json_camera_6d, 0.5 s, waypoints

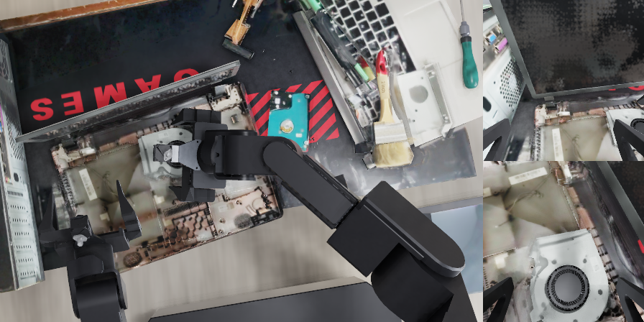R -105 -9 1478, -64 0 77, 3 -100 2, 99. L -238 52 1387, -19 -89 41, 98 -19 4, 99. Camera 1505, 0 -7 -100
{"right": {"position": [-0.105, -0.009, 1.478], "rotation": [-0.770, -0.036, -0.637, 0.030, -0.999, 0.020], "gripper": 0.099}, "left": {"position": [-0.238, 0.052, 1.387], "rotation": [-0.043, -0.410, -0.911, 0.981, -0.191, 0.040], "gripper": 0.099}}

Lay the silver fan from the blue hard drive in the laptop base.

{"right": {"position": [-0.072, -0.013, 1.433], "rotation": [-0.720, 0.050, -0.692, 0.013, -0.996, -0.085], "gripper": 0.100}, "left": {"position": [-0.238, 0.052, 1.387], "rotation": [-0.043, -0.410, -0.911, 0.981, -0.191, 0.040], "gripper": 0.099}}
